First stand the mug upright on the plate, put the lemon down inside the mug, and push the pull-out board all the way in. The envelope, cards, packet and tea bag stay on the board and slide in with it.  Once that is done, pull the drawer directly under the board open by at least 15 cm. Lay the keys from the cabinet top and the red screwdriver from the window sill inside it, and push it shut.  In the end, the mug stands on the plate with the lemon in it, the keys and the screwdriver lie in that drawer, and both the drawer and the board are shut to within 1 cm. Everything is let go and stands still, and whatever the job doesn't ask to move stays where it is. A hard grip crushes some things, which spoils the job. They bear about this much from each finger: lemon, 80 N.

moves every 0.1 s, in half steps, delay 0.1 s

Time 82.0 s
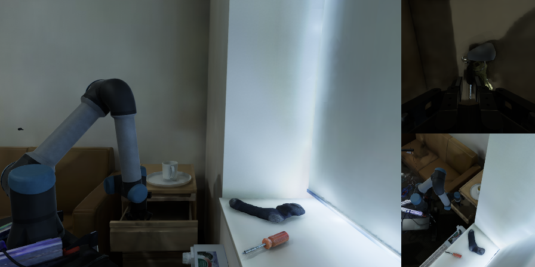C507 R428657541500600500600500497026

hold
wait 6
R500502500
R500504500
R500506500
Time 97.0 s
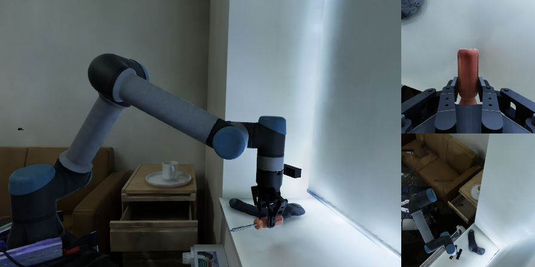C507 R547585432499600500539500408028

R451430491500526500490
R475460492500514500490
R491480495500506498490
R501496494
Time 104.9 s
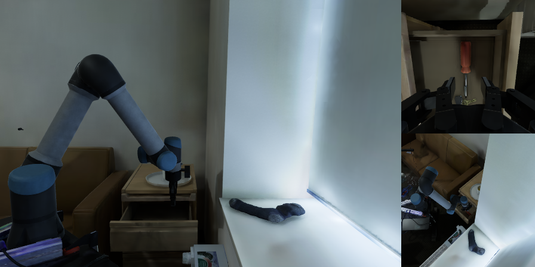C507 R470620542500600510505510401039

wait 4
R500504488504500503500
R497522453511498508500
R489540409525498512500
R476550377535498511500
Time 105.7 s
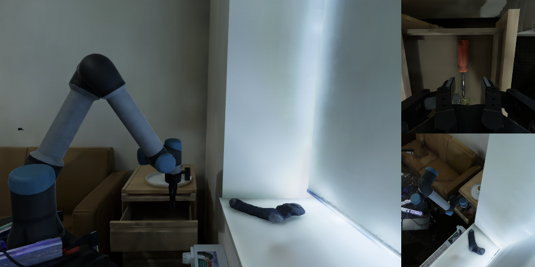C507 R469624535495599516506516402039

R461542369543500509500
R452526379546502503500
R450506401547504495500
R456492431538504492500
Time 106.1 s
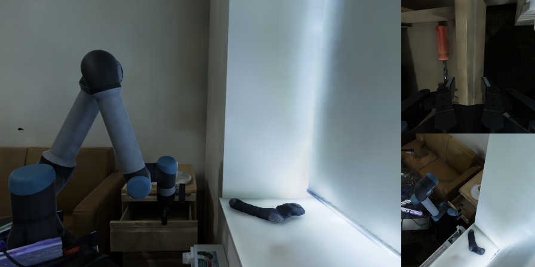C507 R461630512493590543504544410039

R470490461526504492500
R488494484511502496500
R499498496
hold
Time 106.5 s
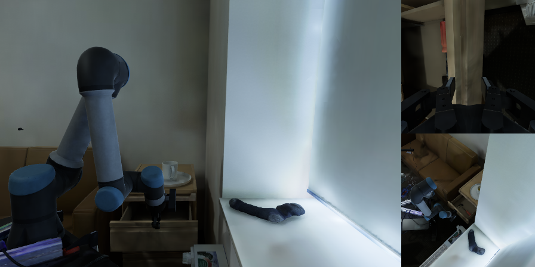C507 R457628507497585553504553415039

hold
hold
R501510508500500500461
R500520514500500500461
R499526518500500500462
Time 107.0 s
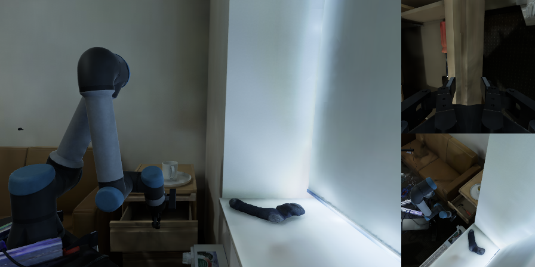C507 R457630509497585553504553415023

R500526514500500500477
R500524514500500500492
R498526514
R499522520
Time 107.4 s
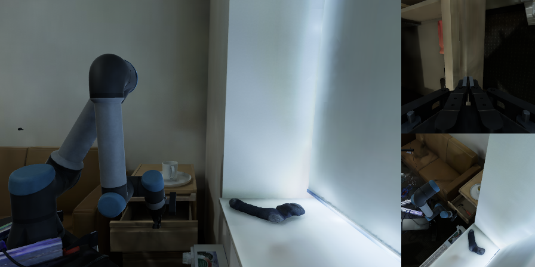C507 R457634511497585553504553415001

R498520524
R499510530
R497506534
R498502526
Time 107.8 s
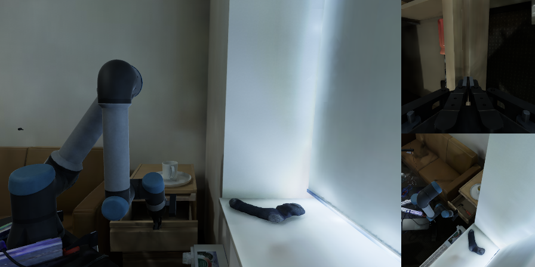C507 R457636515497585553504553415001

R498502526
R498502526
R498502524
R498502524
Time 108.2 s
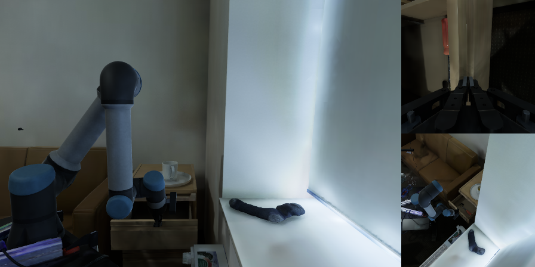C507 R456636520497585553504553415001

R498502528
R498502526
R498504526
R498504526
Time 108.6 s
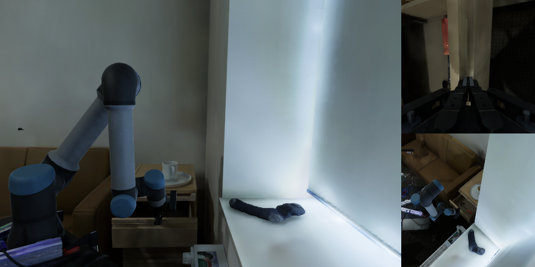C507 R456636524497585553504553415001

R498504524
R498502524
R498502528
R498502526
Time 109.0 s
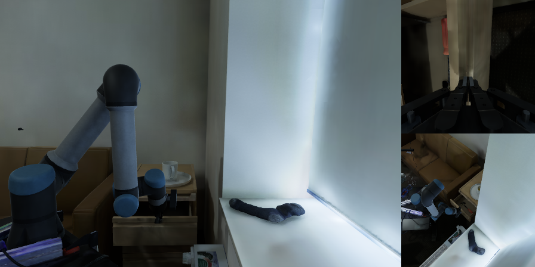C507 R456636528497585553504553415001

R498502526
R498502528
R498502524
R498502524
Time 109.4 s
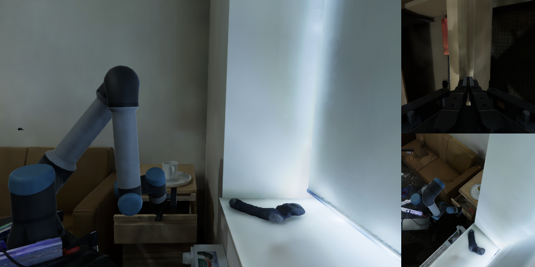C507 R456636533497585553504553415001

R498504528
R498504526
R498502526
R498502526
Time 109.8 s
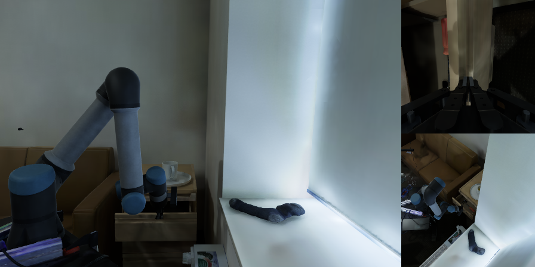C507 R455636536497585553504553415001

R498502526
R498504524
R498502528
R498502526
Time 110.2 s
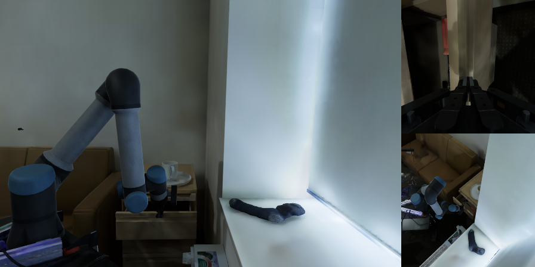C507 R455636541497585553504553415001

R498502526
R498504528
R498504524
R498504524
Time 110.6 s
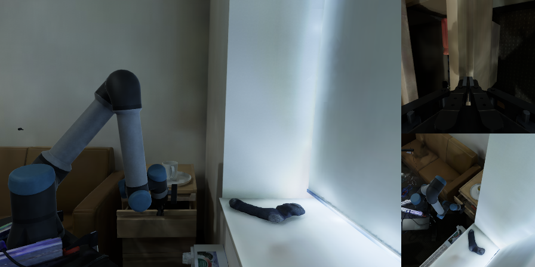C507 R455636545497585553504553415001

R498502528
R498502526
R498502526
R496504526
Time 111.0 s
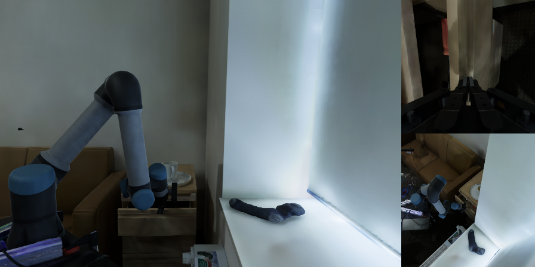C507 R455636549497585553504553415001

R496504526
R496504524
R498504528
R498504524
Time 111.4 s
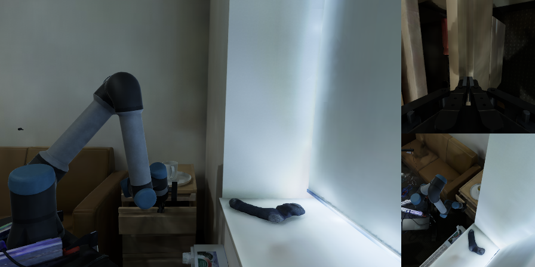C507 R454636554498585553504553415001

R498504526
R496504528
R496504526
R496504524
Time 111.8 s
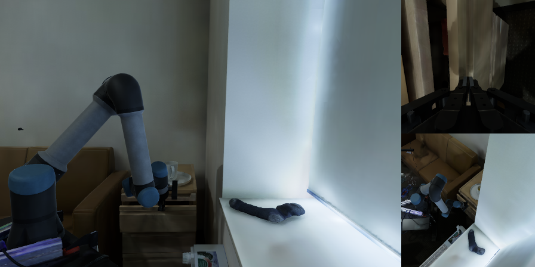C507 R454636558498585553504553415001

R496504526
R496504526
R496504524
R496504524
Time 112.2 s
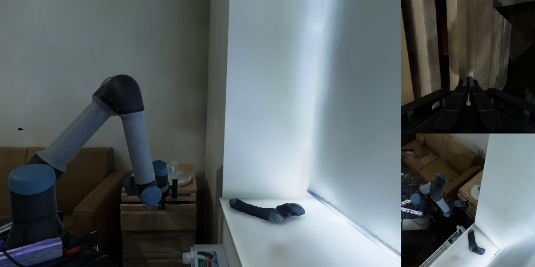C507 R454636562498585553504553415001

R496504526
R497504522
R497504518
R498504516
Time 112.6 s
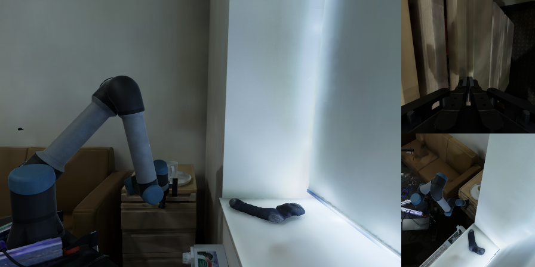C507 R454636566498585553504553415001

R498504512
R497504508
R497504506
R497504508
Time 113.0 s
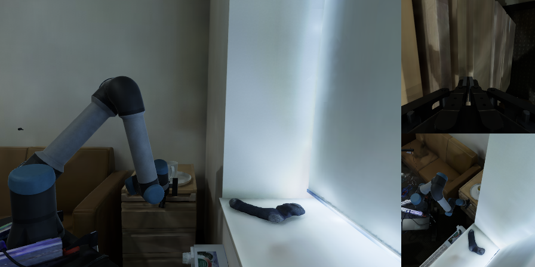C507 R454636567498585553504553415001

R497504506
R497504504
R500486488
R500466472
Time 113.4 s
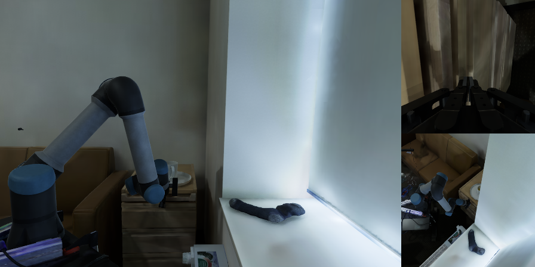C507 R454636567497585553504553415001

R502438450
R501424438
R503412430
R505410428
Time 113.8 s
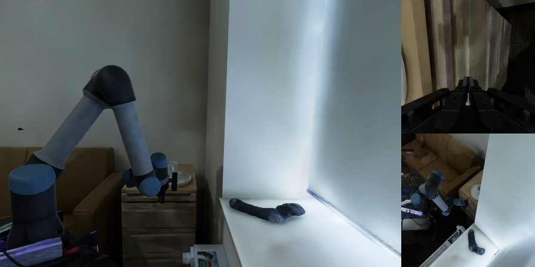C507 R454623557497585553504553415001

R505408428500500500514
R505408426500500500508
R502406432500500500540
R504406436500500500540
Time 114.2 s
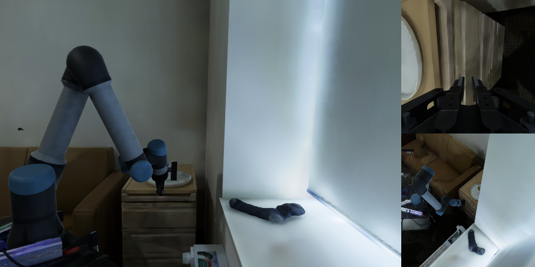C507 R455606543497585553504553415011

R502420448500500500540
R503436456500500500540
R499466478500500500540
R500486490500500500538
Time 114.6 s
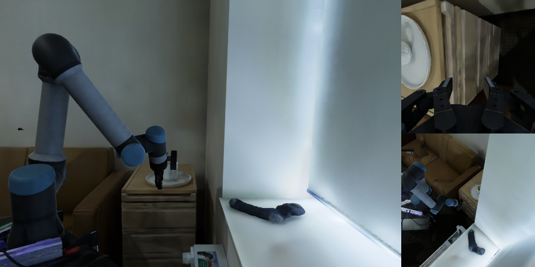C507 R455594535497585553505553415059

R500500500500500500526
R500502500500500500514
hold
hold
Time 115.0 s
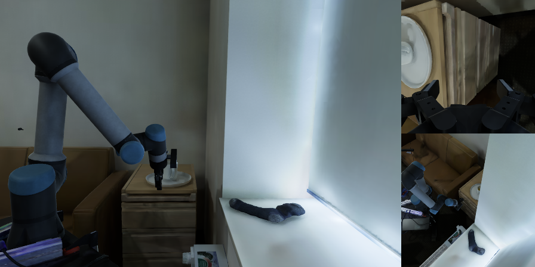C507 R456594535498585553505553415085

hold
hold
hold
hold
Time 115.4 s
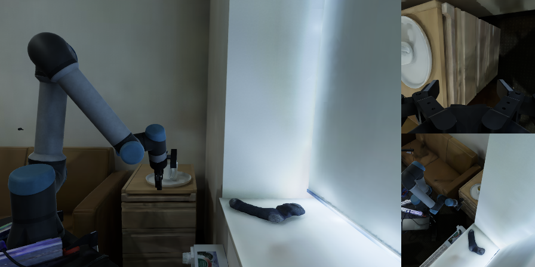C507 R456594535498585553505553415085

hold
hold
hold
hold
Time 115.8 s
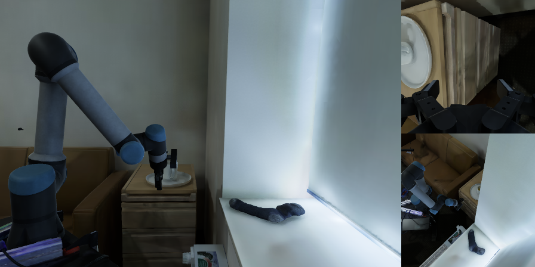C507 R455594535497585553505553415085

hold
hold
hold
hold
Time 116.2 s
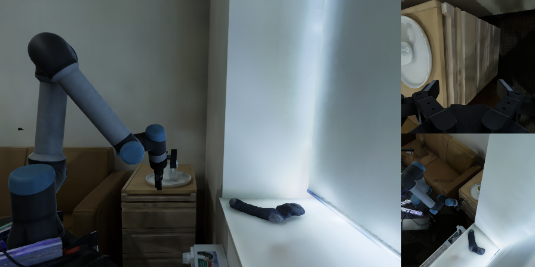C507 R455594535497585553505553415085

done
